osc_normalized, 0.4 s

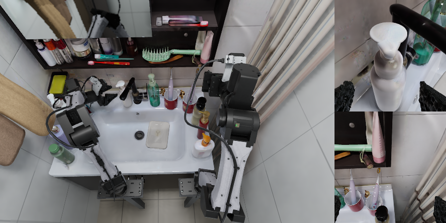R 265 -222 483, 93 -8 -37, -9 -100 0, 94. L 456 249 166, 55 -75 -36, -81 -58 -2, 64. Camera -160 -32 946, 53 -1 -85, -2 -100 -1

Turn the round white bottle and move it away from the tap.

[0.000, 0.000, 0.000, 0.000, 0.000, 0.000, -1.00, 0.068, -0.113, -0.051, -0.004, 0.011, -0.006, -0.21]
